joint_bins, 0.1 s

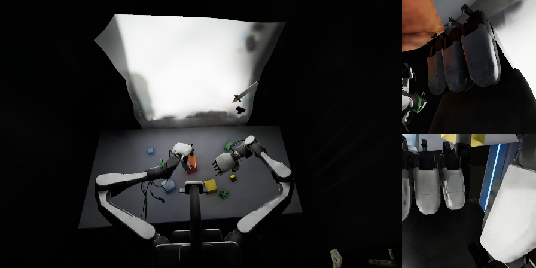R joints -31 -68 96 -104 87 -11, 367 -179 77, -46 -13 -88, 26 -96 0, 57, tips 38 116 70, 42 34 77, 26 76 4, 40 74 -8, 53 73 -26. L joints 25 -71 54 -82 -35 129, 431 22 104, -16 -73 -67, 98 -22 0, 50, tips 35 -110 72, 35 -34 76, 20 -73 12, 33 -72 -2, 47 -71 -15. Camera -119 -6 1283, 53 -3 -85, -6 -100 0

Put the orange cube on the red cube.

132 130 118 125 120 137 230 128 131 128 128 125 128 128 128 128 128 128 128 128 128 128 127 128 128 127 128 129 211 128 128 128 128 128 128 128 128 128 128 128 128 128 128 128
